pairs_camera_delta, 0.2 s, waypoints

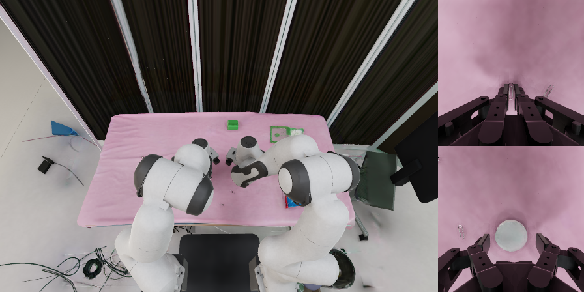R 118 158 1277, -2 54 84, 49 -73 48, 68. L -87 165 1293, -1 53 85, 64 65 -40, 7. Camera 1199, 2 -54 -84

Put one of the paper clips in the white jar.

R: position x=-12 y=+11 z=-25 rotation rx=-0.3 ry=+0.1 rz=-0.2 grip=+1 | L: position x=+0 y=-6 z=-13 rotation rx=-0.5 ry=-0.1 rz=+0.1 grip=-7
